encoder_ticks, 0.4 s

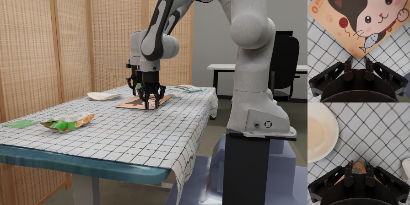R joints -3 28 12 -121 -16 149 26, 571 -165 39, 2 -5 -100, -77 -64 1, 38. L joints -16 14 -4 -148 1 159 -17, 406 97 29, -4 0 -100, -75 -66 3, 38. Camera 43 1215 286, 30 -93 -20, -95 -30 0
2017,2362,2183,666,1869,3740,2343,38,1868,2203,2002,367,2055,3857,1856,38

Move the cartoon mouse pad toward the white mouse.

2017,2377,2207,659,1896,3751,2335,38,1835,2231,2006,401,2085,3876,1803,38
